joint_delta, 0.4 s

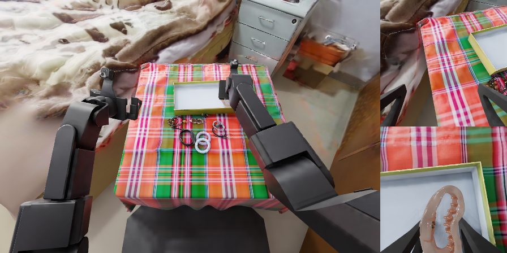R joints -30 1 21 -61 -11 -20 60, 686 -132 32, 50 -2 -86, -5 -100 0, 43. L joints 5 -14 2 101 18 -13 -54, 576 240 125, 77 -19 -61, -24 -97 0, 99. Torso joints 160. Base. Camera 217 25 568, 50 0 -86, 0 -100 0

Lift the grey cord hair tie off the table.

R500500499506500500497517 L500500500500500500500499 B500500500
